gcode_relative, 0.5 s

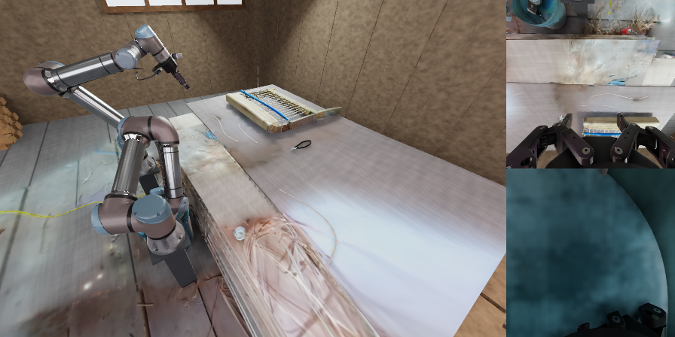R -28 -59 -186, -19 -37 -91, -42 -81 42, 3. L 380 344 522, 47 2 -88, 0 100 2, 88. Camera 60 -872 919, 41 64 -65, 84 -54 0

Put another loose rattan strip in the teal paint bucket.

T1 G91 G1 X-1.6 Y-2.3 Z-12.8 A-0.9 B-0.2 C-1.2 S31.9
